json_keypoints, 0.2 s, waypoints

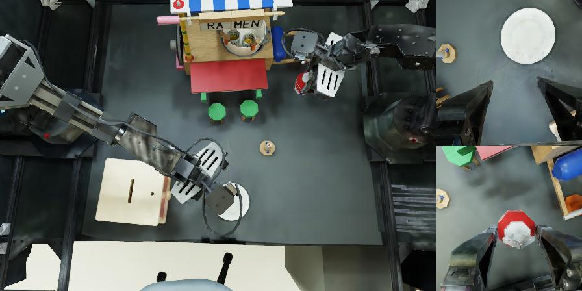R 94 -191 126, 9 32 -94, 96 -27 0, 47. L -154 43 86, -6 -39 -92, -74 63 -21, 59. Camera -239 26 818, 22 1 -97, 2 -100 -1
{"right": {"points": [83.6, -229.3, 239.2, 61.8, -182.2, 125.9, 126.7, -200.3, 125.9]}, "left": {"points": [-146.4, 89.9, 196.6, -183.4, 68.4, 77.8, -124.8, 18.5, 94.7]}}

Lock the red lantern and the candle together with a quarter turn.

{"right": {"points": [50.2, -208.4, 234.8, 31.3, -164.1, 121.3, 87.1, -175.4, 121.8]}, "left": {"points": [-145.9, 92.7, 193.7, -181.9, 58.3, 77.5, -118.7, 14.6, 98.1]}}
